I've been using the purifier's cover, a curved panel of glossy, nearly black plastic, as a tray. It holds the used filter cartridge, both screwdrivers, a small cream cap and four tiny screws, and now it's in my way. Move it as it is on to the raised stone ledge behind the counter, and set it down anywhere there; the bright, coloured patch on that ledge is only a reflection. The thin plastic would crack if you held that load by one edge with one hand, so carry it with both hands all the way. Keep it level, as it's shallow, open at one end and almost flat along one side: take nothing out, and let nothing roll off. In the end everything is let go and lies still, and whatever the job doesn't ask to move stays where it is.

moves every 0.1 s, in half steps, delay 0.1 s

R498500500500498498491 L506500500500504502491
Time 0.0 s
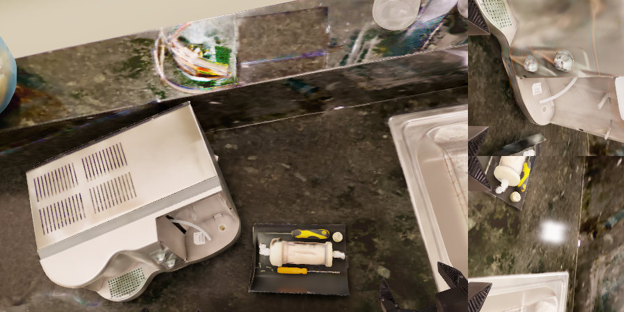C565 R550731284480559578597498526103e580657158 L435733270504561579600501494103e433657141

R498502498500496498491 L514502499502510506491
R494502494500488494484e557488516 L528504498501520512484e437492507
R493502491501482488488e572482524 L538508497501528514488e421492514
R489504485501476486484 L540506497503538518485
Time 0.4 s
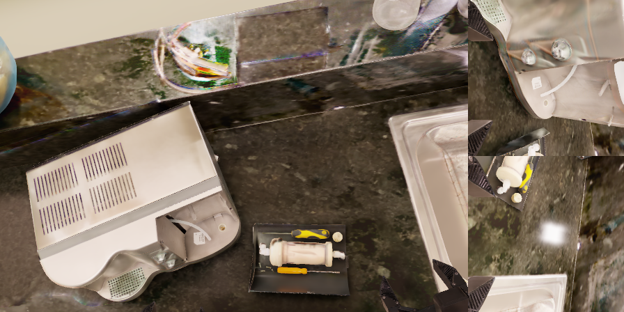C565 R549731284478560577594493533089e586655159 L440734270509560579598509482088e426656142

R487502483501476486489 L534506497502540520489
R487500481503474484484 L528504498502540522485
R485498481503474484489 L524502500502540522489
R484500479503472484484 L520502500502540520485
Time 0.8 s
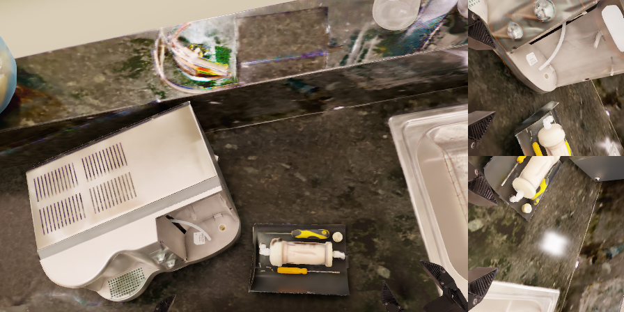C565 R547731280470561573584480551070e597651163 L446734270523562575584526453070e410655148

R479500480503470482489 L518502501502538522489
R478500478503470482484 L518504501502538522485
R476500478503470482489 L524502502504540520489
R472504476505468482484 L524502500504540520484
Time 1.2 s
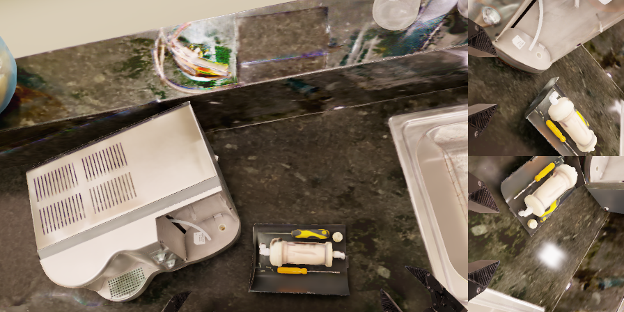C565 R543731277464563569570469565055e604648168 L449735270532564570566538435055e400653154

R468506475506466480488 L526506498502540522489
R466510475504466480484 L534504501504540522485
R462510477506466480489 L540502503504540520489
R458510479508466481489 L548504502504540520489
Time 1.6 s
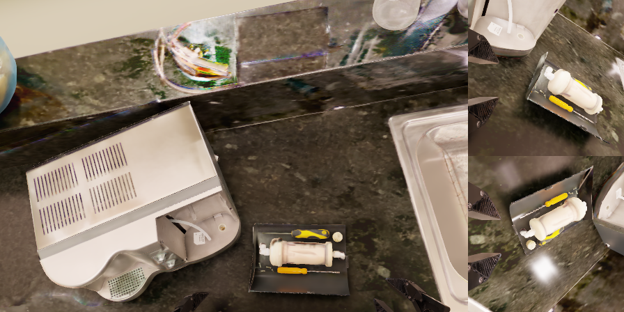C565 R537733272458567562546457577039e611647175 L456737269540569560538547420038e391654164

R454514476506464480493 L554504502504538520494
R451516480506466480500 L560504503505536518500
R451518484508468481500 L562502507505534518500
R457516487505474486500 L556502506505528514500
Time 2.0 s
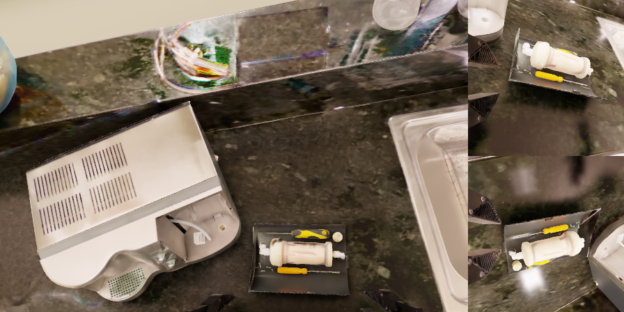C565 R528737268455571555519448583032e615650183 L467739268544575550507552415033e388658173

R465514489503480490500 L551500510505522508500
R478510494503486492500 L536502507502514506500
R486508495502492494500 L524500506502508504500
R494506498 L512498503
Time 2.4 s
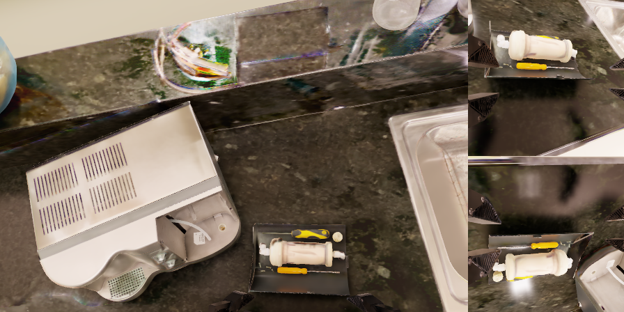C565 R523739266454572551506445583032e615654188 L474739269545576546494554416033e390664178

R496502498 L504500500
hold
hold
R496506506 L506508504
R493514512 L510514507
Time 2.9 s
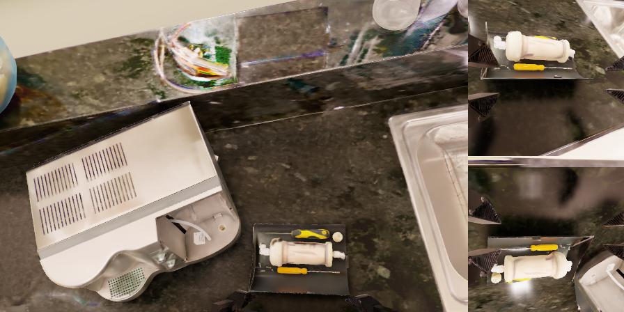C565 R522740266454573551506445584032e614656188 L475740269545576546494554416033e391666179

R486528523500496502500 L519528515500498498500
R477538532 L526540524500496498500
R477538536 L528542528
R474534530 L526536528
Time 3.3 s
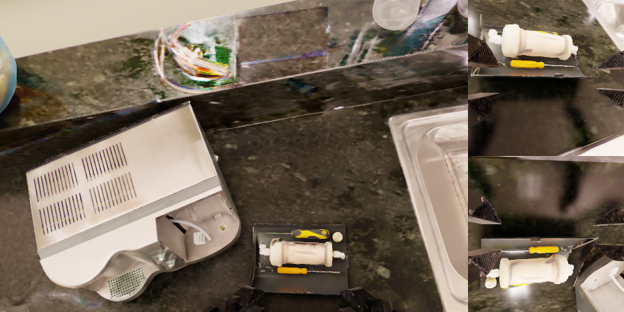C565 R518748272453573550505446584032e609663191 L479748274545576547496554416033e397672180

R480526523500500500494 L518526521500500500493
R485518517500500500494 L515518515500500500493
R491510511502500500485 L511508509502500500485
R494506506500498500488 L506504504502500500488
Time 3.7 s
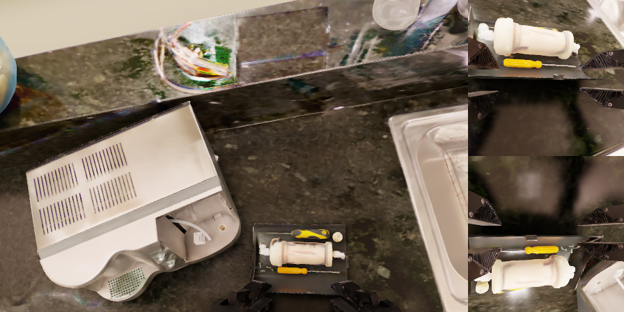C565 R516751275453573550505446584025e606667192 L482751276545576547496554416024e400676182

R496502502500498500485 L504502502500500500486
R498500502500500502490 L502504502500500500491
R498502500500500502491 L502502502500500500492
R498504502500500500495 L502502502
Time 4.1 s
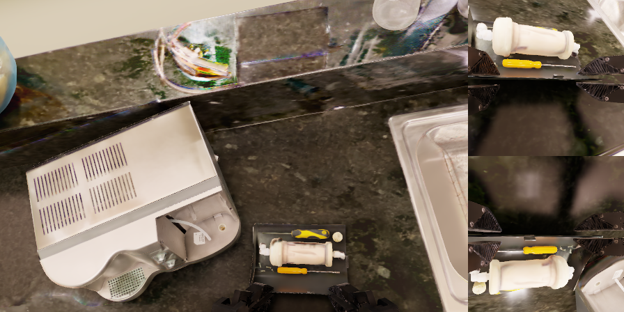C565 R515751275452572549504446584009e606668193 L482752277545576547496555416009e401676183

R498502502500500500492 L504500500500500500491
R500498502500500500495 L502500498500500500494
hold
R500496502
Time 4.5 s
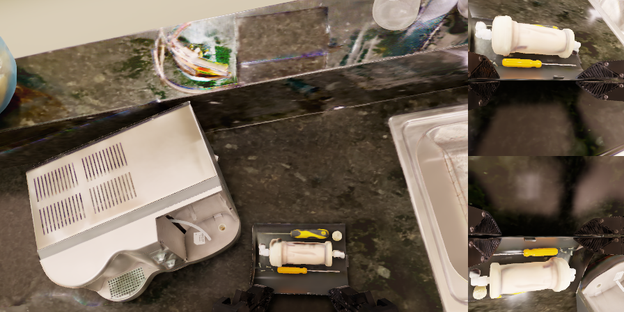C565 R515752275452573549504446584003e606668193 L482752277544576547496554416002e401676183

R500496502
R500496502
R500496502
hold
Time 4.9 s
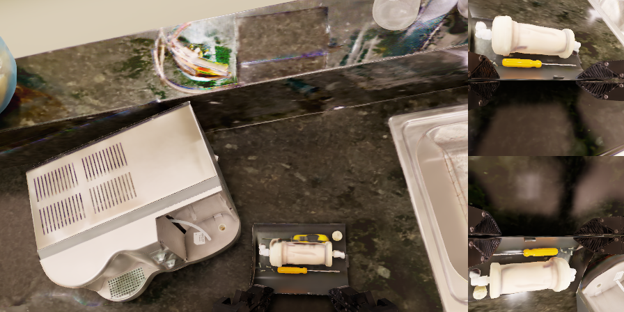C565 R515752275452573549504446584003e606668193 L482752277544576547496554416002e401676183

R500494502 L500494500
R500488502 L502490500
R504476506 L506478504
R505468508 L507468509
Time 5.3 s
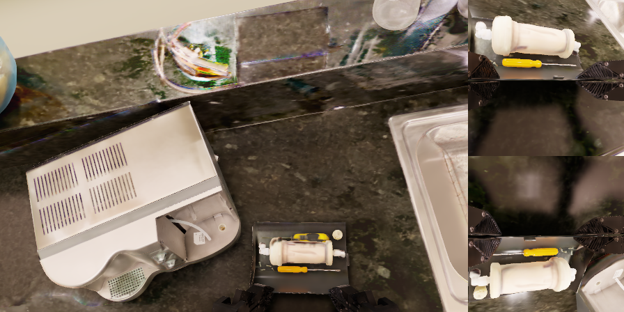C565 R516750275452573549504446584003e606667193 L482750277544576547496555416002e401677183

R509464515 L511466515
R511466519 L513466517
R507474515 L509476513
R505484510502500500498 L507484509
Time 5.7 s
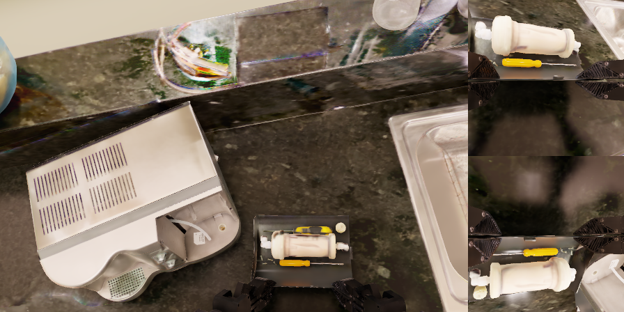C565 R518743278452573549504446584003e609665194 L484743280544576548496555416002e402677184

R504494504 L506494502
hold
hold
hold
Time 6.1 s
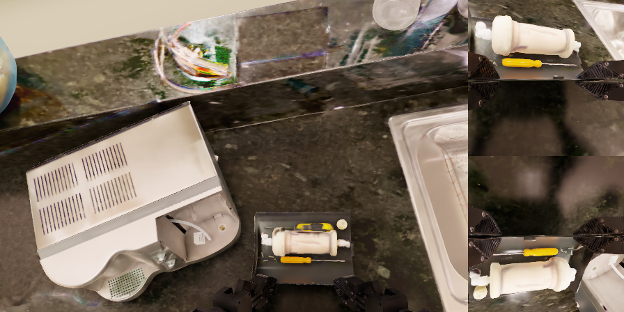C565 R518742279452573549504446584003e609665194 L485742281544576547496555416002e403678185

R502494502 L504496502
R504490506 L506492504
R507480515 L509480513
R510472521 L513472519
R515458535 L518458531
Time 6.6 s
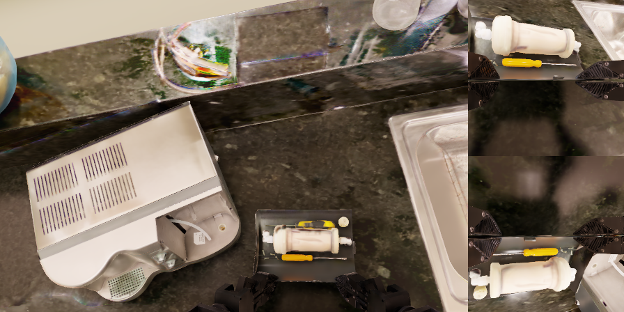C565 R519739281452573549504446584003e611664195 L486739283544576547496554416002e404680187

R519450544 L519452540
R519438560504498500498 L522440556504498498498
R521432570 L523434564
R520430578504496498498 L523430572502496498498
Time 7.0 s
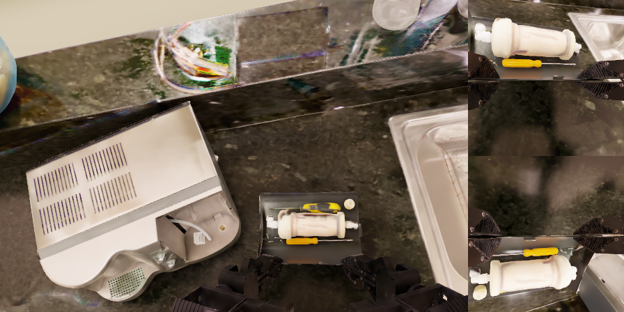C565 R523729290451573548503447585003e613663201 L490729292544576547496554416002e409684195

R518430584 L520430578
R513432589504498500498 L516432581504496498498
R509434591504496500498 L512434583504496498498
R507438593 L510438585502496498498
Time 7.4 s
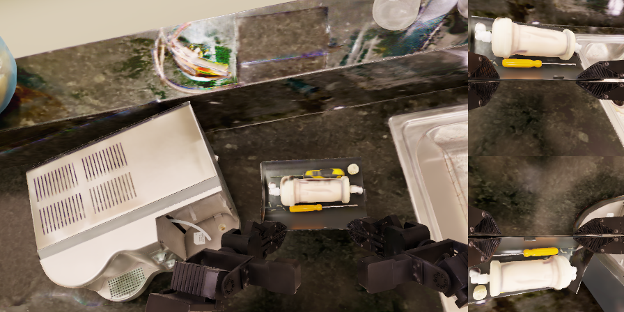C565 R526715308450573546500447585002e613665214 L493715308543576548499554416002e418688211

R503438596504496500498 L505438587502494500498
R496442598504496500498 L499442590504494500499
R494444600504496500498 L497444592504496498499
R488450597504496502498 L491450590502496498499
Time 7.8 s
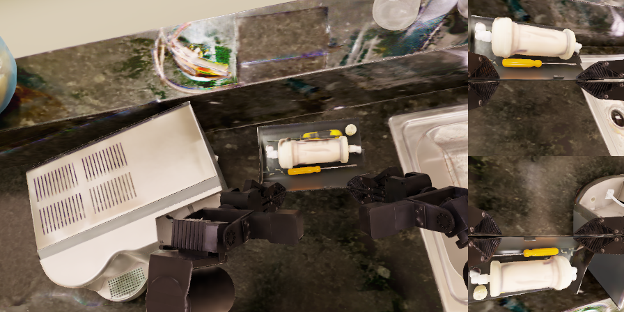C565 R526706324449574545497447585002e611667227 L493706323541576550502554416002e423687225

R486452599504496502498 L489452591502494500499
R482458599502496500498 L485456591
R480458601502496500498 L483458593502496500499e500462576
R476462600 L479462595502494500499e494456574
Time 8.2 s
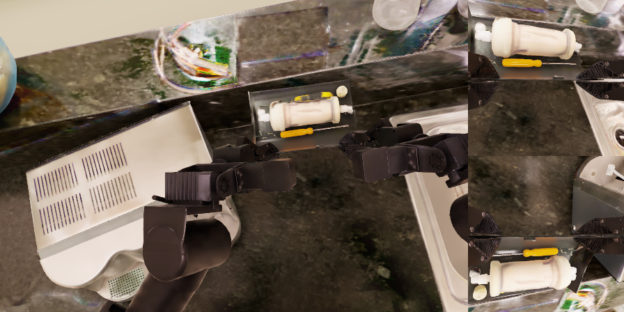C565 R523698345447573543494446584002e602667246 L489698343539576551505554416002e426680241

R474466600502496502498 L477466594
R470472600 L475472594502496500499
R470476600502496500498 L473476594
R468480600 L471480594502496500499
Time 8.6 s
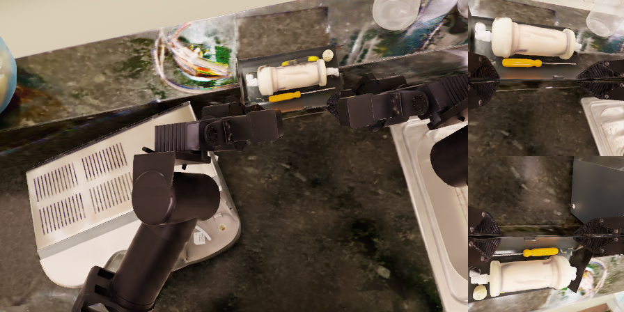C565 R518695362446573542492446584002e593664260 L485695360538576552507554416002e426673252

R466484600 L469484594e498442558
R467492596502498502498 L469492590502496498499e496438556
R465498592 L467496588
R472506576 L472504574
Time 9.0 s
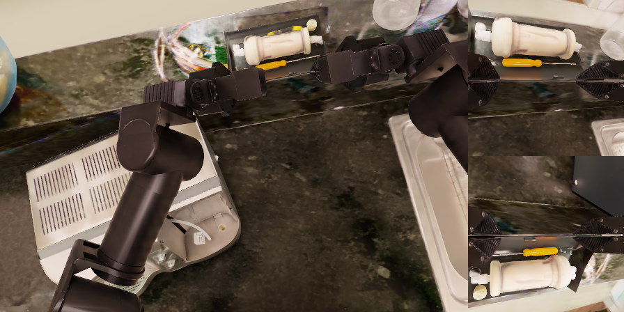C565 R511695383445572542491445583002e579657275 L478695379537575554509555417002e428662263

R477508566 L477506564
R482514551 L484512549
R487516541 L489514537
R494520526 L494518524e504466520
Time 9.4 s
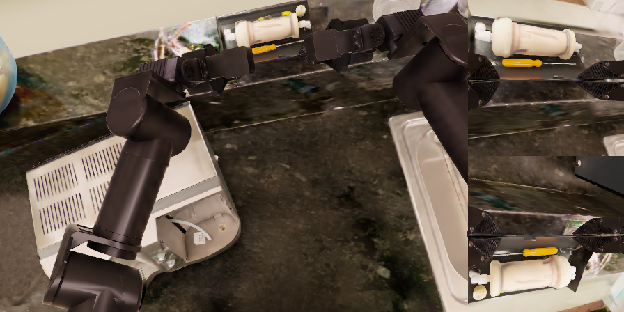C565 R508698392444572542491445583002e569651282 L474699388537575554509555417002e430655269

R497522514 L499520512e499474514
R498520506498500500498 L496516506498500502499
R498518502 L498514502
R500512502 L502510502
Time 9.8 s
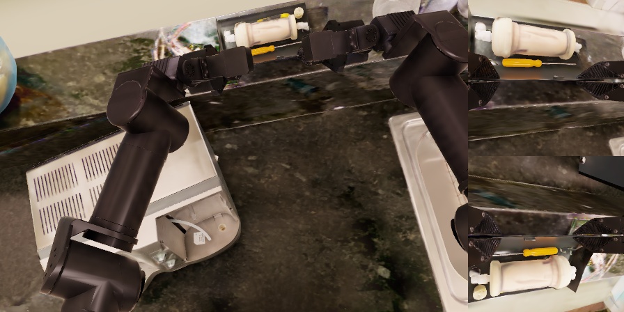C565 R507703393444572541491445583002e565648284 L474703390537576554509554417002e431651271

R500510502 L502510500
R500506502 L502504500
hold
hold
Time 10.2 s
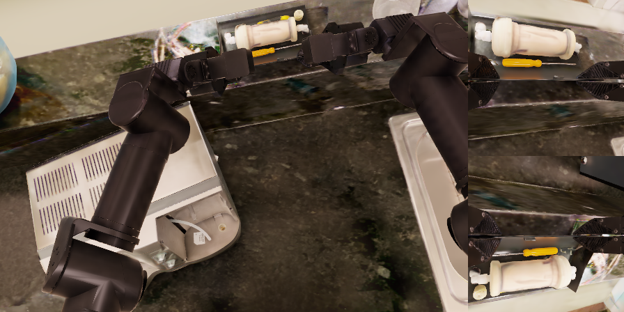C565 R507704393444572541491445583002e563647285 L474704390537576554509554417002e432651271

hold
R500500502500500498514 L502500500500500500514
R500502500500500500505 L500500500500500500506
hold
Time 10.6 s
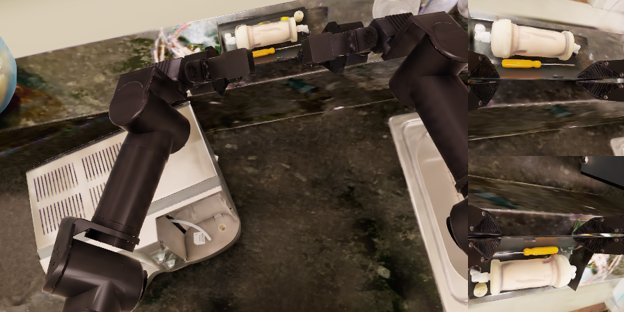C565 R507703394445572542491445583008e563647285 L474704390537576554509555417008e432651271

R500504496
R502502496498500500512 L496500498500500500512
R504500496498500500513 L496498498500500500512
R509492493500500500522 L491492491500500500521e474498496
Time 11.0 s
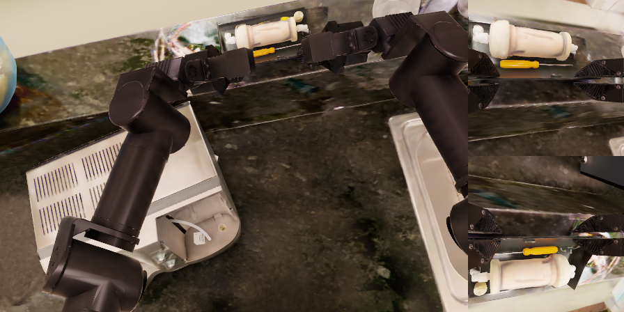C565 R507703393445572541491446583013e565648284 L475703390537576554509555417015e430651270

R517484489500502500516 L487484485500500500515e463500491
R530470480500500500513 L474466478502500504512
R538460473500500500506 L472454468500500502506
R546452471500502500521 L471448462500500500521
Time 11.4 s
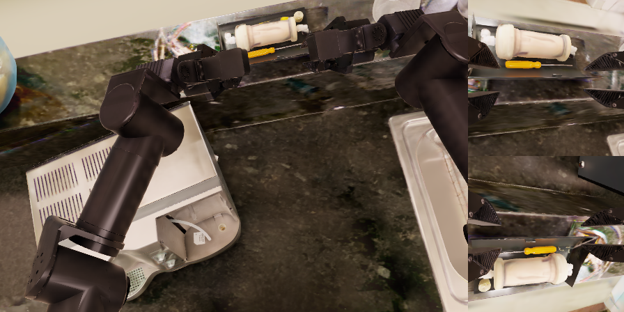C565 R512697390445572541491446583030e572651281 L472697385537576553509554416031e423652268

R545450467500500500519e566506475 L467444461502500500519
R536458475502500500529e554498482 L472454470502500500528
R531474482502500496521 L478468478500498500520
R513492489500498498513 L487486489500498500512
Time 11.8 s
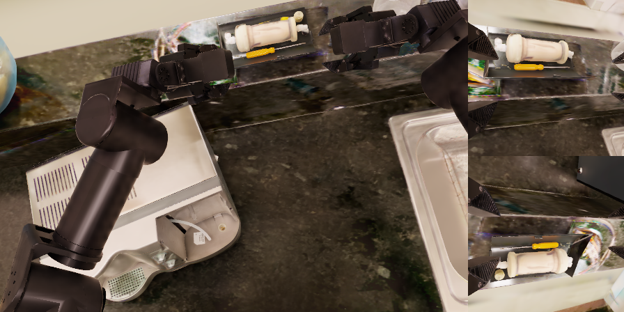C565 R519688384445572542491445583061e582652277 L467687378537576554509554417062e415654264

R506498496498500500505 L494496498
hold
hold
hold
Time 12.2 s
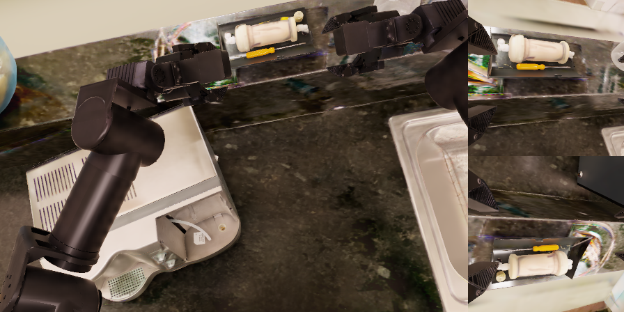C565 R519688384445573541491446584064e583652277 L466687378537576554509554417064e414654264

hold
hold
hold
hold
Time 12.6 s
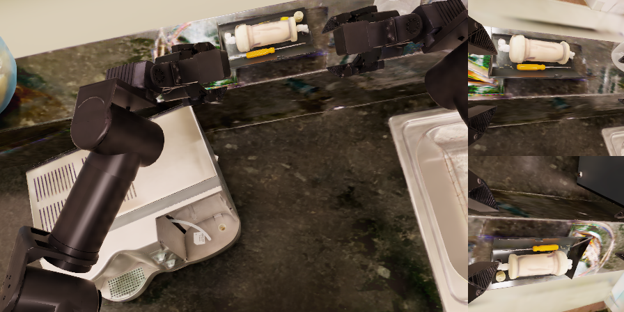C565 R519688384445573541491446584064e583652277 L466687378537576554509555417064e414654263

hold
hold
hold
hold
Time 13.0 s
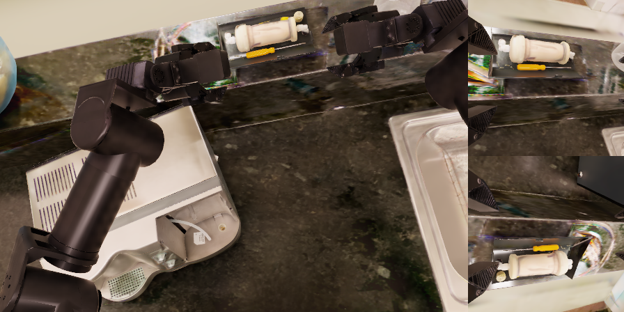C565 R519688384445573541491446584064e583652277 L466687378537576554509555417064e414654263

hold
hold
hold
hold
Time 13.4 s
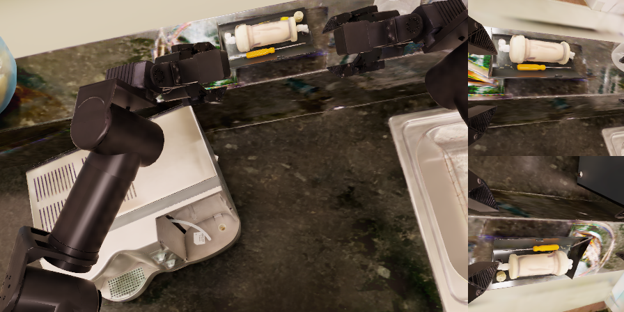C565 R519688384445573541491446584064e583652277 L466687378537576554509555417064e414654263

done
